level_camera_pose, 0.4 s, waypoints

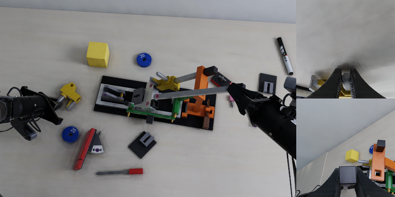R 191 630 298, -54 32 78, 61 79 9, 17. L -290 934 396, 39 82 42, -75 2 66, 12. Camera 951, 0 91 41, 100 0 0
R548658325446532578561579509017 L427734349539582542425502566012

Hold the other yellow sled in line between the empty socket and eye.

R548658325446531578560579510000 L427733350537582543424499565000
